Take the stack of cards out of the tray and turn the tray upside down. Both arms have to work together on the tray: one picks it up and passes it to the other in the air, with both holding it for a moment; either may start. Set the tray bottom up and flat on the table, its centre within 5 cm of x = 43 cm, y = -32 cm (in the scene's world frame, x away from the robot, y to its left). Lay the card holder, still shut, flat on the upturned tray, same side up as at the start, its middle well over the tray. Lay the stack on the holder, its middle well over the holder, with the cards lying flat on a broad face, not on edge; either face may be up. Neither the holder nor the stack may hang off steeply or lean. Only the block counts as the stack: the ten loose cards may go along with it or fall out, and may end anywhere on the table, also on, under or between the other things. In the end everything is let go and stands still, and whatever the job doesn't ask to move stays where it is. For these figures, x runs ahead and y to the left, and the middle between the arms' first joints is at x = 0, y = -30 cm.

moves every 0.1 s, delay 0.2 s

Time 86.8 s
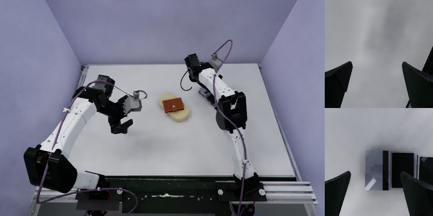C557 R559703421562562549563499422086 L456683348553584510521498402085

R502508499
R505516499
R505516499
R504517500
R502515503
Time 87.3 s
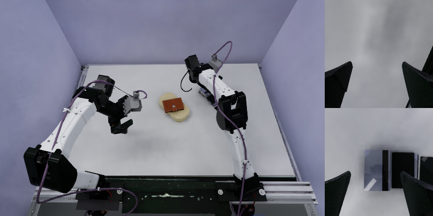C557 R560705420562562549563498422086 L456683348553584510521498402085

R501517502
R500515501
R500514500
R501515500
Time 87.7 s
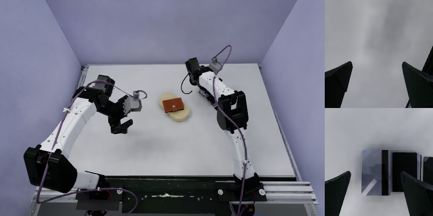C557 R560709421562561549562500422086 L456683348553584510521498402085

R501517499
R501518498
R501519498
R501518498
